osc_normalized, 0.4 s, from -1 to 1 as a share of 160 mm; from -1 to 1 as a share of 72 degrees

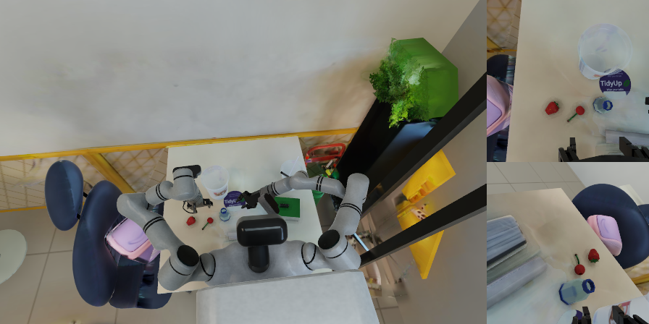R 312 34 154, 4 73 -68, 59 53 61, 37. L 259 204 290, 15 1 -99, 3 -100 0, 64. Camera -148 41 1277, 52 -3 -85, -9 -100 -2

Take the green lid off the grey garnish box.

[0.024, -0.387, 0.050, -0.168, -0.220, 0.369, -0.13, 0.000, 0.000, 0.000, 0.000, 0.000, 0.000, -1.00]
